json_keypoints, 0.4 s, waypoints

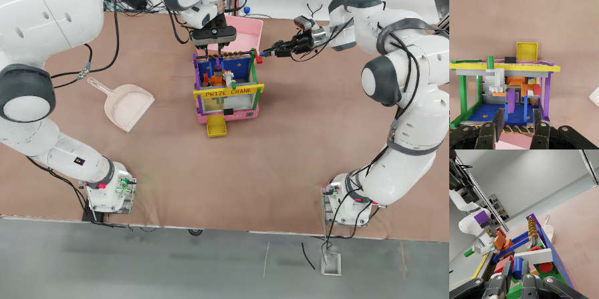R 492 -132 289, -27 95 -15, 85 16 -50, 14. L 370 78 425, 0 0 -100, -22 98 0, 36. Camera -207 10 1090, 32 1 -95, 5 -100 1
{"right": {"points": [523.8, -245.9, 307.3, 477.5, -134.4, 297.4, 506.4, -129.0, 280.6]}, "left": {"points": [369.3, 77.8, 545.3, 363.5, 104.6, 425.3, 375.6, 50.5, 425.4]}}

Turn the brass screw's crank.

{"right": {"points": [523.7, -246.1, 287.9, 482.8, -133.5, 275.1, 500.2, -130.3, 264.8]}, "left": {"points": [369.3, 77.9, 545.4, 363.4, 104.9, 425.3, 375.7, 50.2, 425.5]}}
